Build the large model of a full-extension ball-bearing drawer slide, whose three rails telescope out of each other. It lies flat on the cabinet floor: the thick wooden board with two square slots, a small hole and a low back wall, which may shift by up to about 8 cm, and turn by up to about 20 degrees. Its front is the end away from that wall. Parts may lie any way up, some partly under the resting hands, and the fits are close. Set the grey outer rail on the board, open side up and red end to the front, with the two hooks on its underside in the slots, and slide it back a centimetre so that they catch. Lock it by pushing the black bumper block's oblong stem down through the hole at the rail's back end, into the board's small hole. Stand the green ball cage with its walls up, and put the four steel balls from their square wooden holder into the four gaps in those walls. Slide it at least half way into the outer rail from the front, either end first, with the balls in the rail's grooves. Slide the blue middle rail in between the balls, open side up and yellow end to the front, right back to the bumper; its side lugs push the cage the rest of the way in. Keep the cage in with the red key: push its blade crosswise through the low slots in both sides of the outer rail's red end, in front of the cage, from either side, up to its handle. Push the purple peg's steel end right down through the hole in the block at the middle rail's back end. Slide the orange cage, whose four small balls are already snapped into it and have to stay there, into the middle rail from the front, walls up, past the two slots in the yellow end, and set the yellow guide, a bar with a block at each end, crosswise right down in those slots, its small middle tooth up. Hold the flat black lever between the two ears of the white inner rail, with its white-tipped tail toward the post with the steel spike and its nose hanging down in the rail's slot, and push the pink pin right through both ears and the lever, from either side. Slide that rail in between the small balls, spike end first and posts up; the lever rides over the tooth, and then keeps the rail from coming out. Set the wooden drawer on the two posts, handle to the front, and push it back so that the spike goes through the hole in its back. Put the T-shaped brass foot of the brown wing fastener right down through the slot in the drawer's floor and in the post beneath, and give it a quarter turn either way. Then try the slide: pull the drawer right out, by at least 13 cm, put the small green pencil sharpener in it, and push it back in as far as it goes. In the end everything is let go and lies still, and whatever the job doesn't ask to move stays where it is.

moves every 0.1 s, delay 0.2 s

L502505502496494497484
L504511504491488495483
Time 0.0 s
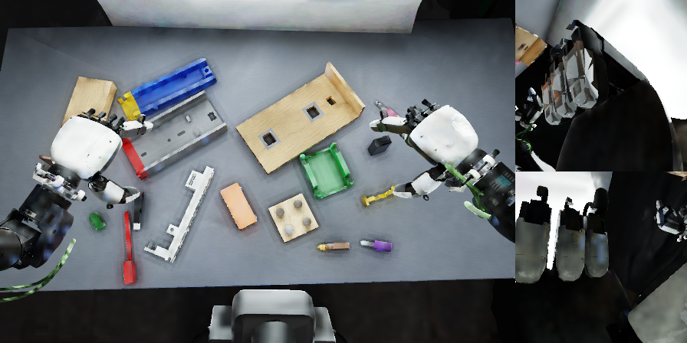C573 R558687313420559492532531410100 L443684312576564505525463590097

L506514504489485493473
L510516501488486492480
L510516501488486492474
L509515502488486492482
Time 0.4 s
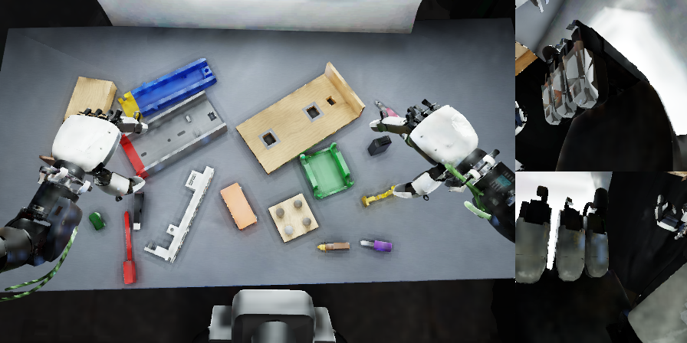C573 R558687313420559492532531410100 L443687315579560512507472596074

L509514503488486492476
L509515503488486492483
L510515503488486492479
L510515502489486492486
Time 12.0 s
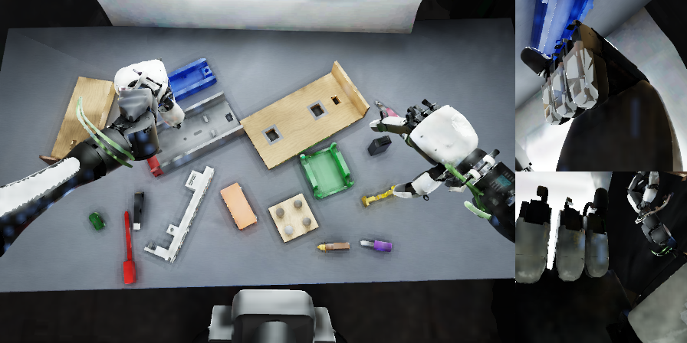C573 R558687313420559492532531410100 L456701344564575515463513592025

hold
L499509499
L498516498
L498515497
L499513498
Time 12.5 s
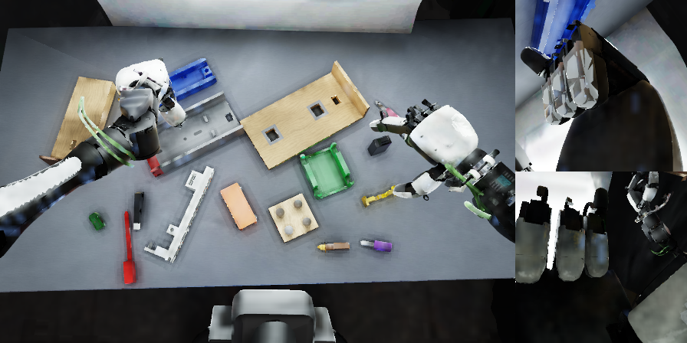C573 R558687313420559492532531410100 L456703344565574516463513592025

L500511500
L501510500
L501507500
L501506500
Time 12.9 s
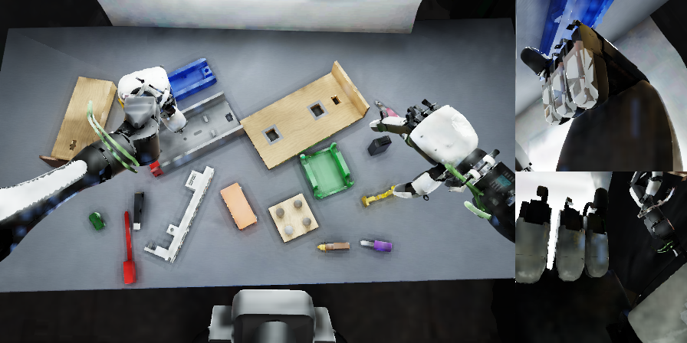C573 R558687313420559492532531410100 L455708344565575515463513592025

L500506500
L500508500
L500508500
L500506500
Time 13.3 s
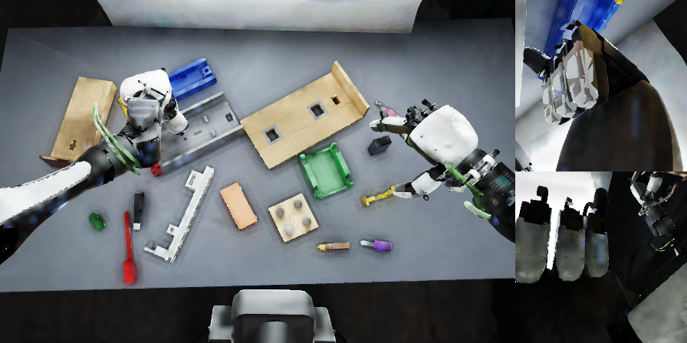C573 R558687313420559492532531410100 L455710344565575515463513592025

L501503500499500500473
L500501500499500500473
L500500500500500500485
hold
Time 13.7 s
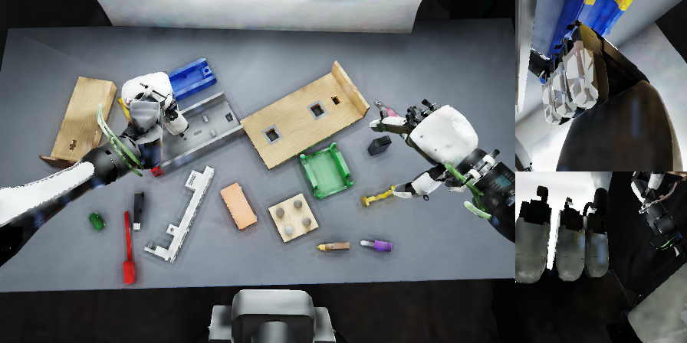C573 R558687313420559492532531410100 L455712344564575515463513592012

hold
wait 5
L500490500
L500480500
L501473501
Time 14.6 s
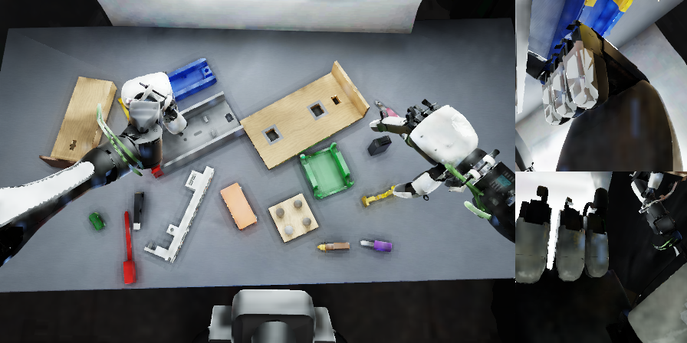C573 R558687313420559492532531410100 L455712343564575514464514592007

L498471501
L501472501
L505473501
L520481503
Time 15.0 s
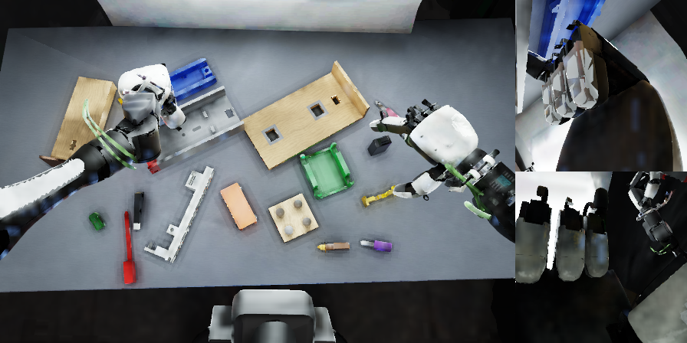C573 R558687313420559492532531410100 L456703343564576513465513593007

L533490504
L535496503
L541500503
L542501504499500498498
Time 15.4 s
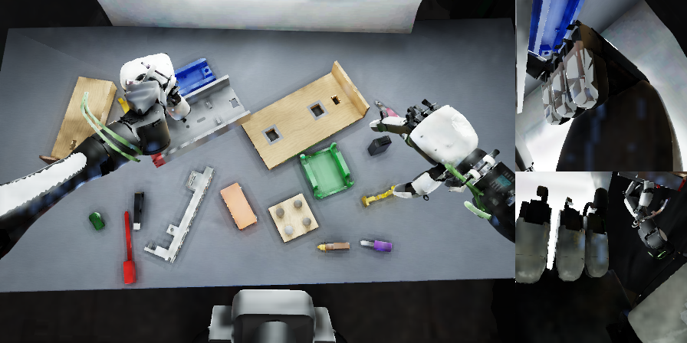C573 R558687313420559492532531410100 L461697345563576516462512592007

L539501505
L540501505
L542502504
L541501504
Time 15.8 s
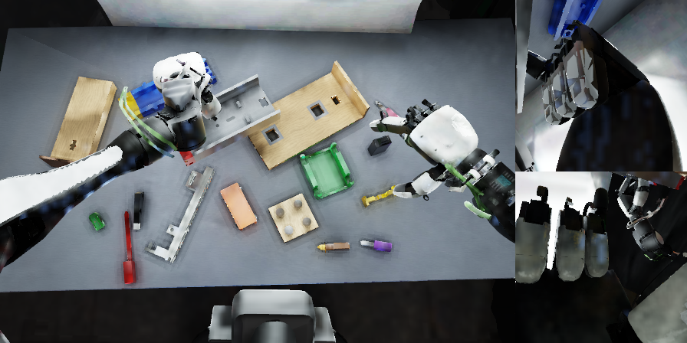C573 R558687313420559492532531410100 L476698346564575514463514592007

L543501504
L544501504501500499498
L542501504
L540500503
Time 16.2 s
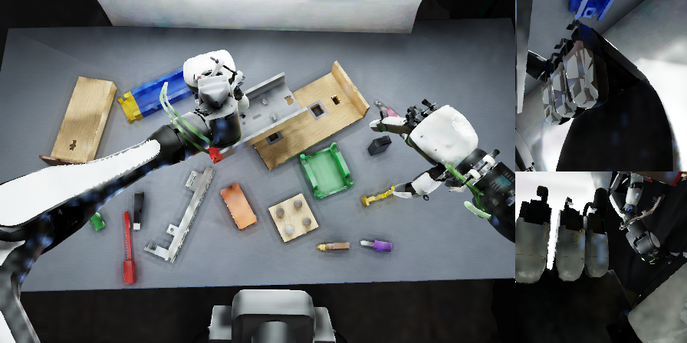C573 R558687313420559492532531410100 L489699347564575515463514592007

L537500504
L531500503
L526500502
L519499502
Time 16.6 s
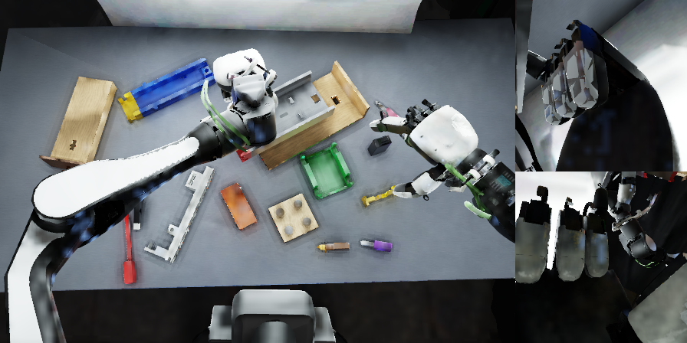C573 R558687313420559492532531410100 L502700348565575515463514592007

L513502502500499500498
L508504502
L507505501
L506506501
